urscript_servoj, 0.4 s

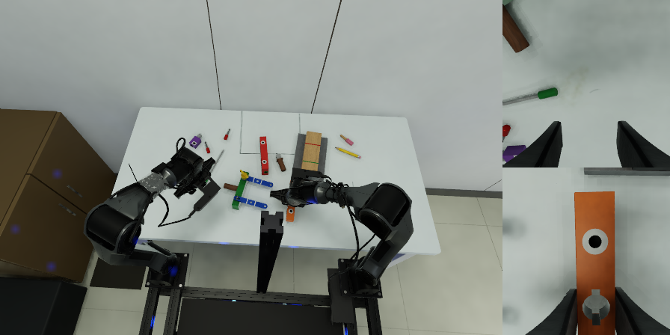R joints 51 99 -48 -26 35 78, 241 -100 51, 27 0 -96, -12 -99 -3, 26. L joints -25 80 -51 12 59 97, 247 226 141, 18 11 -98, -77 63 -7, 41. Camera -179 21 1016, 49 3 -87, 4 -100 -1
servoj([0.8829, 1.7196, -0.8349, -0.4582, 0.6029, 1.3673]) # right
rq_move(189) # right
servoj([-0.4289, 1.3886, -0.8880, 0.2093, 1.0222, 1.6906]) # left
rq_move(149) # left

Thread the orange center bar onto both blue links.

servoj([0.9796, 1.8589, -1.0236, -0.4739, 0.7046, 1.5671]) # right
rq_move(255) # right
servoj([-0.3553, 1.4139, -0.9239, 0.1321, 1.0227, 1.5241]) # left
rq_move(148) # left
